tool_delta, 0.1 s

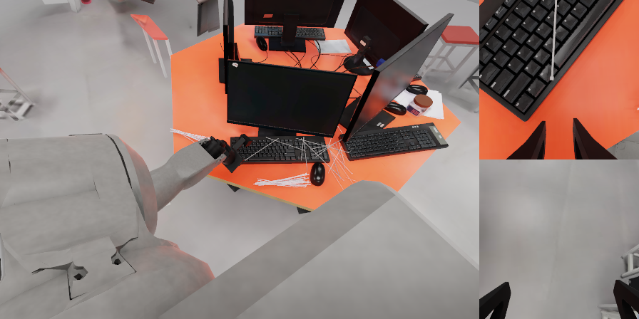R 634 724 -35, 70 63 35, 54 -13 -83, 89. L -9 805 523, 37 86 34, 64 3 -77, 23. Base. Head 58 58. Camera 875, 0 83 55, 100 0 0

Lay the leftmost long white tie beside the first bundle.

R500500500500500500499 L503502505499500501501 B500500500
